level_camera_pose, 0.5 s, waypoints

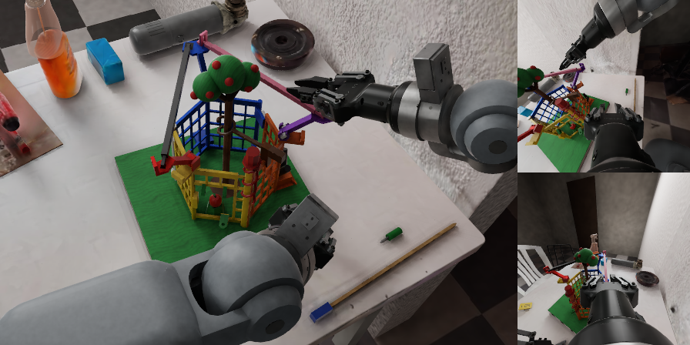R 100 574 570, -71 42 57, 63 2 78, 19. L 140 670 395, 38 66 65, 75 19 -64, 29. Camera 845, 6 81 58, 100 -8 0
R525644393429542557563502578019 L535668349538566565575519436029

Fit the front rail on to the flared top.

R525644393429542556563502578019 L535699325551580532555499417030
